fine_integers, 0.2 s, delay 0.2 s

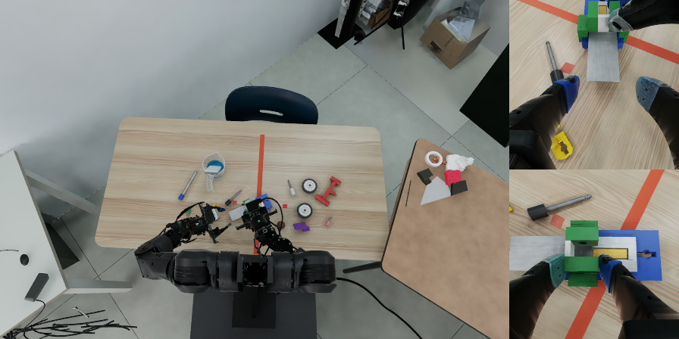R 252 23 64, 64 30 -71, 42 -91 0, 30. L 219 122 67, 37 -78 -50, -91 -42 -2, 54. Camera -41 -6 1324, 35 1 -94, 2 -100 -1
25211,2304,6424,-26958,-5923,-11100,2974,21935,12226,6714,19641,-12681,11518,5411

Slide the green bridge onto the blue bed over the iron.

25217,2307,6424,-26966,-5906,-11096,4484,21929,12249,6730,19640,-12674,11522,5474
